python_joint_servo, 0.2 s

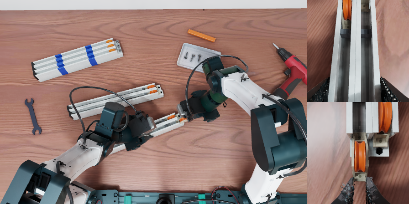R joints 16 110 68 -52 -30 -98, 280 -89 39, -21 46 -86, 93 38 -2, 13. L joints -24 81 22 5 32 35, 229 65 41, 26 -66 -70, -93 -37 0, 42. Camera 21 10 900, 34 4 -94, 1 -100 -4
right.servo_j([0.286, 1.926, 1.181, -0.914, -0.525, -1.708])
right.gripper.move(0.013)
left.servo_j([-0.411, 1.416, 0.387, 0.080, 0.554, 0.614])
left.gripper.move(0.042)

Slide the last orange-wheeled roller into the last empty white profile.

right.servo_j([0.321, 1.910, 1.165, -0.888, -0.525, -1.667])
right.gripper.move(0.000)
left.gripper.move(0.000)
